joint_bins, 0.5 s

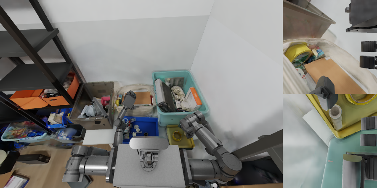R joints -13 111 -111 -123 -24 116 138, 367 -381 155, 20 -41 -89, -93 -38 -3, 58, tips -59 -59 141, -75 -126 141, -51 -144 140, -6 -90 64. L joints -97 -112 -93 87 -94 -29 -19, 627 191 283, 52 37 -77, 84 -7 54, 67, tips -58 74 135, -70 148 129, -49 176 130, -11 105 32. Camera -111 8 1214, 66 5 -75, 3 -100 -3

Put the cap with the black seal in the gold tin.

128 128 128 128 128 128 128 123 128 128 128 128 128 128 128 128 128 128 128 128 84 120 88 67 94 153 223 135 128 128 128 128 128 128 128 128 128 128 128 128
